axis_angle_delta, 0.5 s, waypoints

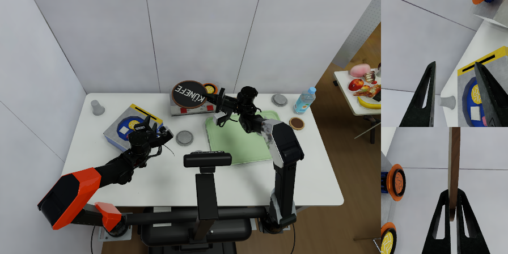R 436 -38 235, 36 93 0, 0 0 100, 5. L 314 173 229, 97 -14 -18, -22 -42 -88, 40. Camera -169 40 955, 53 -2 -85, -1 -100 1

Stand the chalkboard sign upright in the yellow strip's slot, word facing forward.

right position: 0.0 0.1 -0.3; rotation: -0.33 0.82 0.46 0.8; gripper: 0.0
left position: 0.5 -7.1 0.3; rotation: 0.74 -0.51 -0.44 21.8; gripper: 3.9
